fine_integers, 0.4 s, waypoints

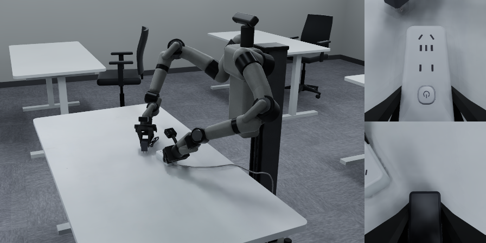R 451 -76 42, 25 67 -70, 93 -37 -2, 30. L 375 68 23, 16 -73 -66, -98 -22 0, 50. Camera 885 1715 826, -31 -89 -34, -95 33 0
45136,-7603,4171,-21072,-14185,-8754,2953,37504,6840,2287,19316,-15447,8636,5002

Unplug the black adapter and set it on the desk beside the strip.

45602,-7806,4055,-21142,-14276,-8861,0,37500,6843,2289,19324,-15441,8626,1102
